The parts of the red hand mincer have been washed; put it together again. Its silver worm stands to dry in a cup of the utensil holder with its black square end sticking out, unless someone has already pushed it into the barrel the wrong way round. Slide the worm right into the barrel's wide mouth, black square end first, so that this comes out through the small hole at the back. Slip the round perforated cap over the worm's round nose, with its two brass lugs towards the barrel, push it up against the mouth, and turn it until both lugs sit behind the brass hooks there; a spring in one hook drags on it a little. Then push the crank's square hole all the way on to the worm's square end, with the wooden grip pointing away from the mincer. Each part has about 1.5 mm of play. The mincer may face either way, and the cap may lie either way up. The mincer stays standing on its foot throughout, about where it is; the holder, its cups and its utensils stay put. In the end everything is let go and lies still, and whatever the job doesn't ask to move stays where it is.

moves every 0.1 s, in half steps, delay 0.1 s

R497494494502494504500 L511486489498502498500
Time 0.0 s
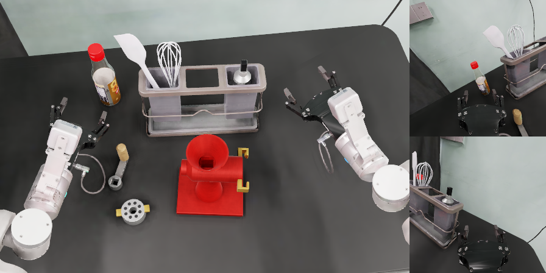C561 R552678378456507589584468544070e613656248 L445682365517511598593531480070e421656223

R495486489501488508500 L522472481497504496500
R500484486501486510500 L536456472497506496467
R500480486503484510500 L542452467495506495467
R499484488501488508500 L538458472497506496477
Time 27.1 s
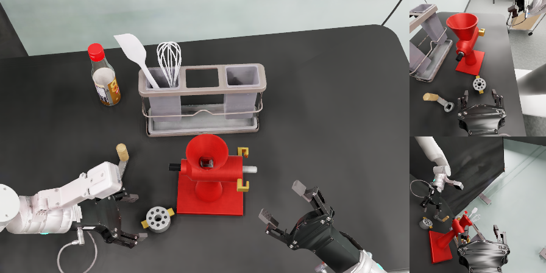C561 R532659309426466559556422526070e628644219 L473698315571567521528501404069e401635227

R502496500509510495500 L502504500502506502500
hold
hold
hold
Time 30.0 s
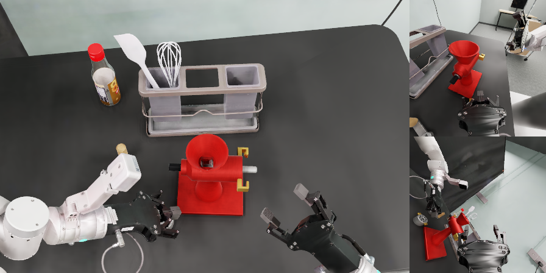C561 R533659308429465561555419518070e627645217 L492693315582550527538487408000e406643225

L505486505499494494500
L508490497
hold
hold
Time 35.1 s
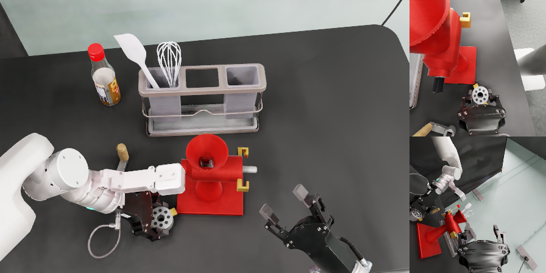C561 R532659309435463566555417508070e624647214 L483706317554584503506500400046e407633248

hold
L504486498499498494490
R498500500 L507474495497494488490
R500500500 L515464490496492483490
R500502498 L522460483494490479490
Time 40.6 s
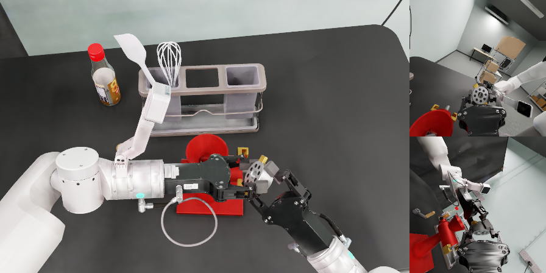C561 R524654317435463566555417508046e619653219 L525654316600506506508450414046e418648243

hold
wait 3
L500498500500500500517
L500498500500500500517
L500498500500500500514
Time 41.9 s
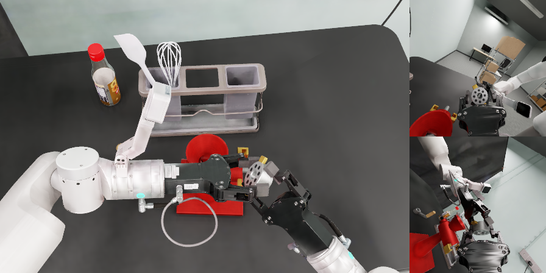C561 R524655317434464566554416508046e619653219 L524653316600506507509450414060e417647242

R509544525505496474490 L436500515507482509483
R510548533505496472490 L431504520507480511483
R510544535505496476490 L437506521507482511488
R516542532505494476490 L437514521507482511500
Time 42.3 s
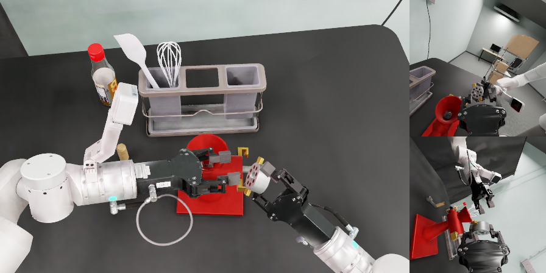C561 R525664322427474563538408507046e621652224 L512653320597512520523456413045e411644236

R522546533505494476490 L435522524507482511500
R526548533505494476490 L432528526505482511500
R516530522504496484490 L458518515503490506500
R516528520504496484490 L458524515503488508500
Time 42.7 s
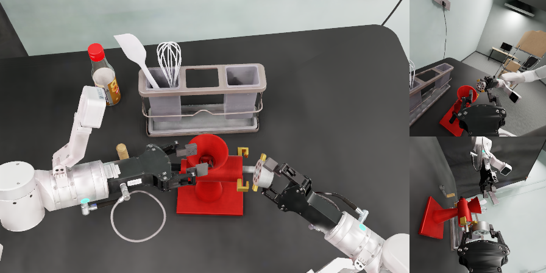C561 R529672327421484559523403505046e623651230 L500657325593517532536462415044e406641231

R520538520504494480490 L447532520505484511500
R527542525505494478490 L441538521505484511500
R518526518504496484490 L460528513503490506500
R509516513501496490490 L468524512501490506500
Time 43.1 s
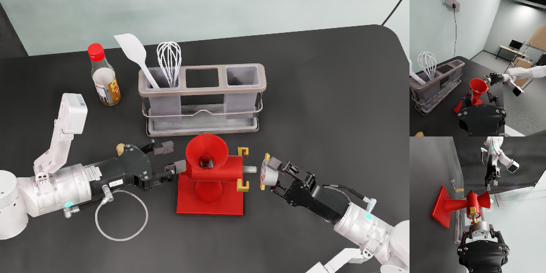C561 R532679331417493555511401503046e624649234 L491662329589521541546467417044e404639227

R501512508501496492490 L470524513501490508500
R501512508503498492490 L471524509501492506500
R501508506503498494490 L475520507502494504500
R502508504501498494490 L479520508502494504500
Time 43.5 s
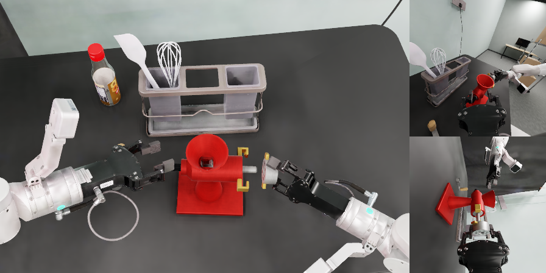C561 R532681332415497553505400502046e625649236 L486666331585524546552470420044e403638225

R502506504 L483514506502494504500
R502504504500500496490 L485514504
R500506504 L485512504502496504500
R500504504502498496490 L485512504
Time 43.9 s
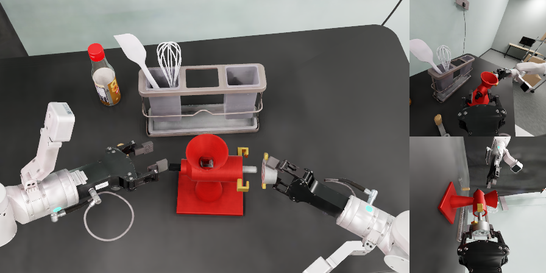C561 R532683333415499552502400501046e625649237 L483668332583525549555472421044e402638225

R502504504 L486510502502496502500
R502502504 L490508503
L494506499
L498504500
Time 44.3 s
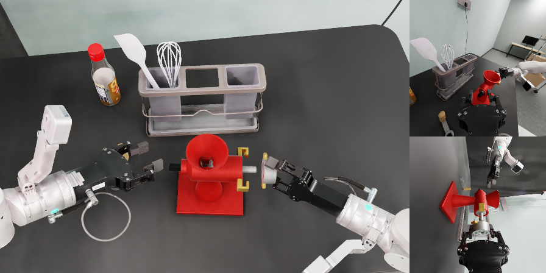C561 R532683333414500551500400500046e624649238 L481669333582526551557474422044e402638224

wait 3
R496498502 L477522507501494506500
R492496501 L456542517503486510500
R490494501 L445554520503482512500
R492494499 L467536510501490508500
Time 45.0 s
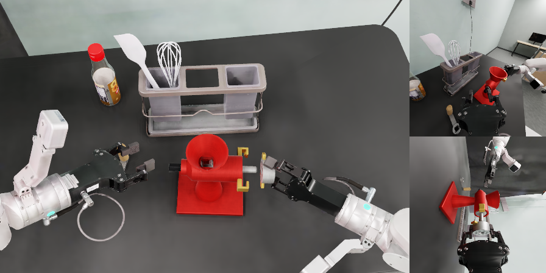C561 R531683333414500551500400500046e624649238 L476675335577529557563478425044e402638223

R490496501 L469536508503490508500
R488498501 L458544515505486513500
R484498500 L452558516503484512500
R490498501 L473536509501492506500
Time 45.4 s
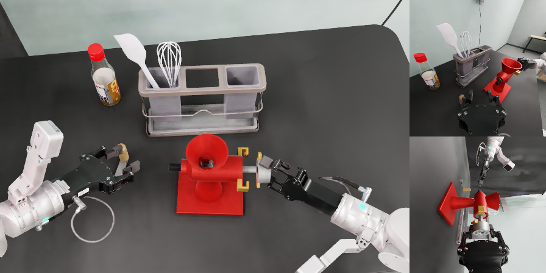C561 R529683334414500551500400501046e623650238 L467683338569533565571486431044e402638221

R488498501 L477536507501490508500
R486498500 L472538513503488510500
R482498500 L475544509501488508500
R486498500 L479536508501490508500
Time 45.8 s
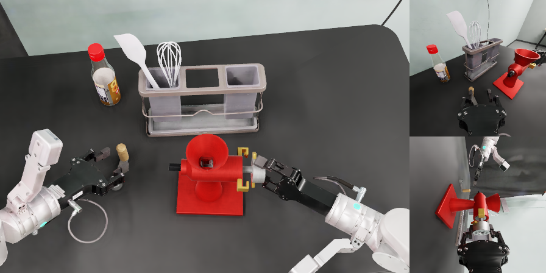C561 R527683334414500551501400501046e622651238 L461690341561536571577492437044e403640221

R492498501 L490522503502496504500
R492498501 L493518505502496504500
R490500501 L493520507499494506500
R490498499 L497520506500494504500
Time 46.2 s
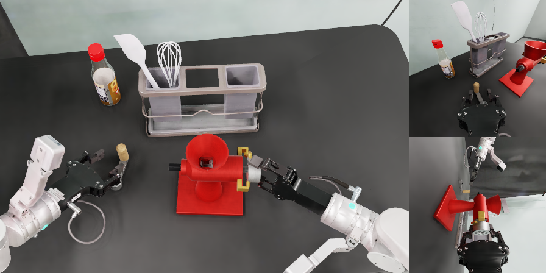C561 R525683334414500551501400501046e621652239 L458694342556537574580497441044e404641221

R492498499 L497516506502494504500
R494498501 L498516504
R492500501 L498516504500496502500
R496500502 L498512504
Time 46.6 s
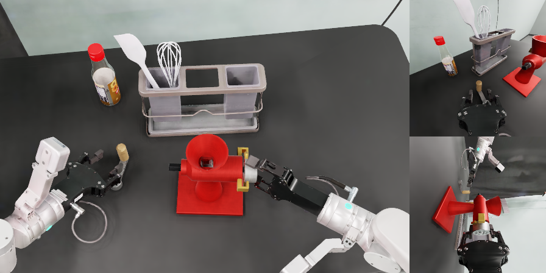C561 R524683334414500551501400500046e621652239 L457697344552538576583500444044e405642221

R496500500 L502506500
R494500501
R494500501490500499490
R498500500482500500490
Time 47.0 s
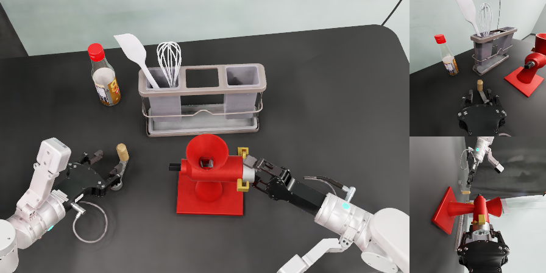C561 R523683334414501551501400502046e620652239 L457698344551538577583500445044e406643221

R500500498476500499490
R500500498470500500490
R500500498468500500490
R500500498468500500490
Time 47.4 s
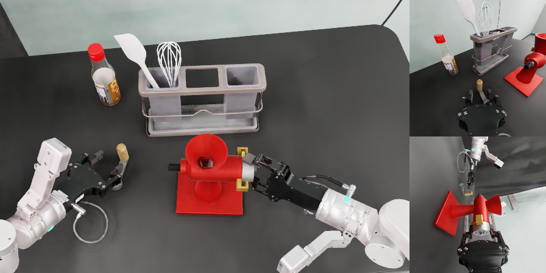C561 R522683334414510550501402522046e622651239 L457698344551538577583500445044e406643221

R500500498468500500490
R500500500468500500490
R500500500468500500490
R500500498468500500490
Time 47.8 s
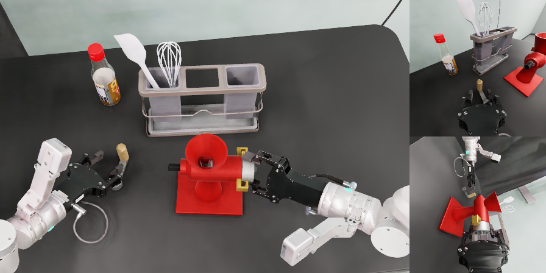C561 R522684334414522547502411545046e623649240 L457699344551539577583500445044e406643221

R500500498468500500490
R500500500468498500490
R500498500474498501490
R500498500480500500490
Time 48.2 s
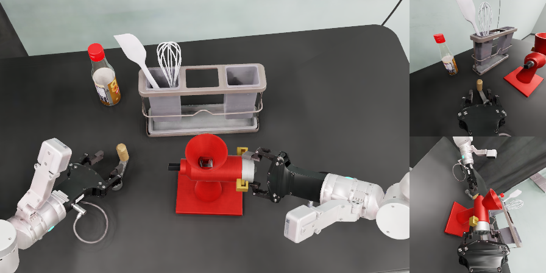C561 R522684333414531540502424565046e624648243 L457699344551539577583500445044e406643221

R500500500488500499490
hold
hold
hold
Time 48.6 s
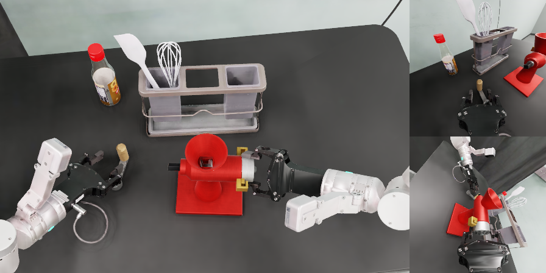C561 R522684333414534537502429570046e624648245 L457699344551539577583500445044e406643221

hold
R500500500500500500517 L510506515
R500500500500500500517 L519512528
R500500500500500500515 L517506522
L514504518
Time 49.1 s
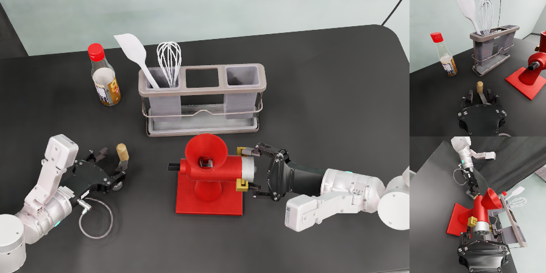C561 R522683334414534537502429570060e624648245 L459700347551539577583500445044e408645224

L514508520
L516508520502500500500
L510504515
L509502513
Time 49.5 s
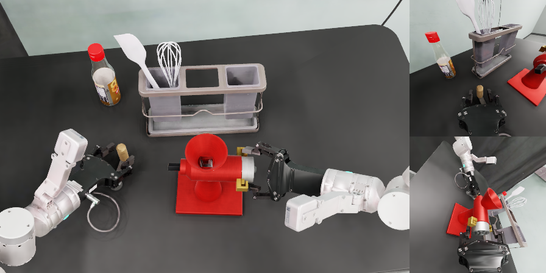C561 R522683334414534537502429570062e624648245 L461702350551539577583500445044e411647227

L507502513
L507502509
L503500504500500500460
L502500502500500500460
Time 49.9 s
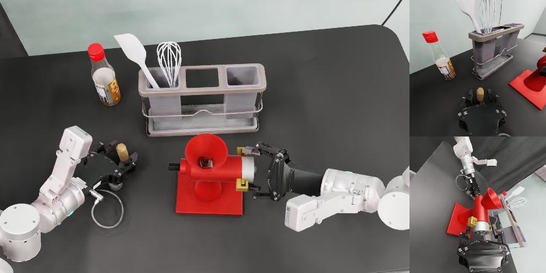C561 R522683334414534537502429570062e624648245 L463703352551538577584500445038e412648229

L500498502500500500468
L500498500500500500482
L500498500500500500482
L500498500500500500482
hold
L500496500
L500490500
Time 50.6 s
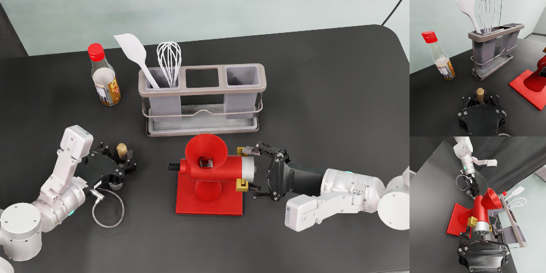C561 R522683334414534537502429570062e624648245 L463703353551539577584500445018e412648229

L500484500
L498488502
L498496502
hold
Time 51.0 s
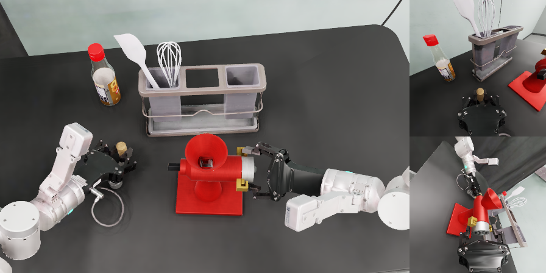C561 R522683334414534537502429570062e624648244 L463701353551539577583500445018e412647228

hold
R514498498 L506476499506496497490
R529496493 L513454495511492493490
R549488492 L536460484517488490490
R560482487 L553474478522484486490
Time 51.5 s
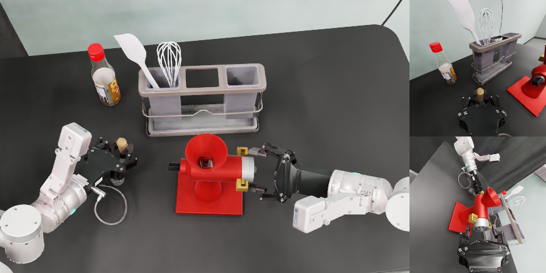C561 R526683332414534537502429570062e627645243 L464695353548532582586501449019e412648226

R564476489 L545494479490478450490
R556474489 L522502488463478421490
R535480494 L500498500474486447490
R525482495 L500498500471484442490
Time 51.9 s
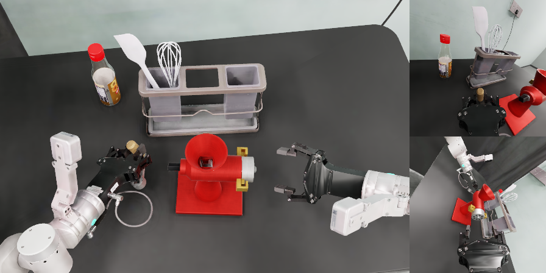C561 R537678330414534537502429570062e634637240 L470693350545524586587466464019e417653220

R523478493 L500500500457476420490
R517484496 L502498500472484446490
R506494499 L502496500473484442490
L500498500460476417490
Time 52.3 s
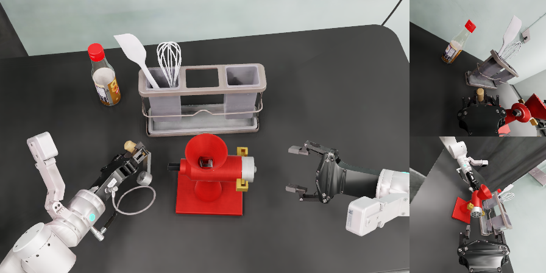C561 R541675329414535537502429570062e637633239 L471693350545525586565425487019e422657218

L500502500453472406490
L498500500451472406490
L508494499476482445490
L516490498500492486490
